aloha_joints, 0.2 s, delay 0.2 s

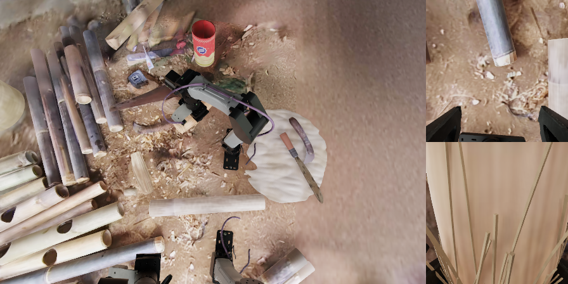R joints -33 80 61 -72 0 -83, 185 -348 130, -1 1 -100, 77 -64 -1, 69. L joints -2 75 86 -86 -2 -6, 241 228 261, 25 2 -97, 8 -100 0, 61. Camera 68 -5 940, 3 -26 -96, -99 -11 0
[-0.030, 1.310, 1.497, -1.506, -0.032, -0.109, 0.69, -0.574, 1.390, 1.060, -1.254, -0.002, -1.447, 0.77]

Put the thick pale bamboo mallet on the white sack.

[-0.030, 1.310, 1.497, -1.506, -0.032, -0.109, 0.69, -0.587, 1.385, 1.102, -1.304, 0.003, -1.451, 0.46]
